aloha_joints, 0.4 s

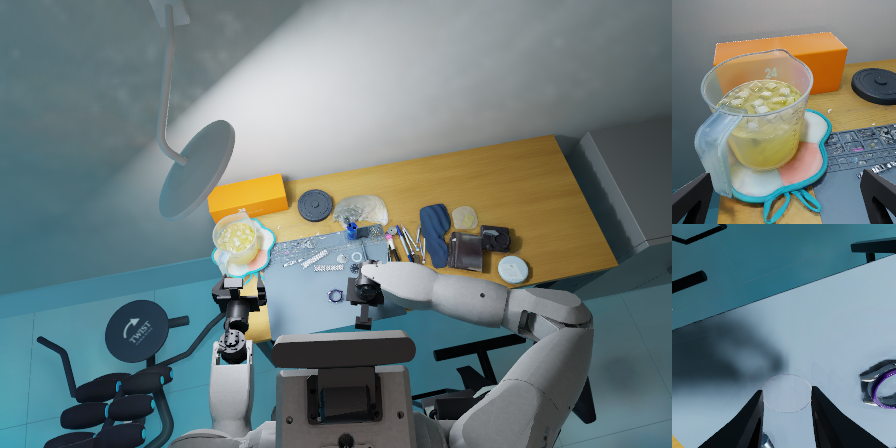R joints -51 -45 87 111 38 12 76, 404 -93 38, -1 1 -100, 17 99 1, 30. L joints -30 4 3 -126 4 25 0, 459 239 138, 95 -2 -32, -3 -100 -2, 89. Camera 45 14 1327, 43 -3 -90, -6 -100 0
[-0.520, 0.073, 0.049, -2.201, 0.064, 0.441, 0.008, 0.99, -0.888, -0.787, 1.516, 1.942, 0.662, 0.204, 1.333, 0.33]

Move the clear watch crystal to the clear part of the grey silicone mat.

[-0.520, 0.073, 0.049, -2.201, 0.064, 0.441, 0.008, 0.99, -0.866, -0.829, 1.519, 1.983, 0.676, 0.145, 1.337, 0.28]
